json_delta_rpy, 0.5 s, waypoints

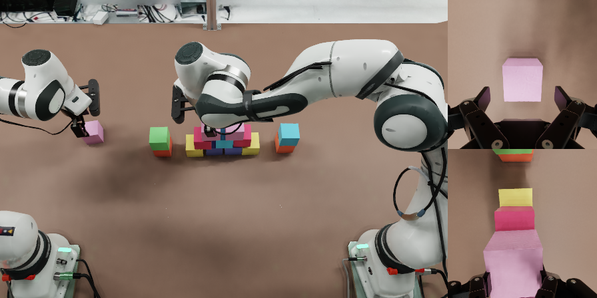R 378 -1 163, 0 -14 -99, 100 1 0, 55. L 430 446 87, 0 1 -100, -99 -17 0, 88. Camera -147 -18 1094, 43 -2 -90, -2 -100 1

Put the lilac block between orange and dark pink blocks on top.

{"right": {"rotation": {"roll": -0.1, "pitch": 0.3, "yaw": 0.2}, "grip": 0.17}, "left": {"position": {"x": 0.0, "y": 0.0, "z": 2.0}, "rotation": {"roll": 0.0, "pitch": 0.0, "yaw": 0.1}, "grip": 1.00}}
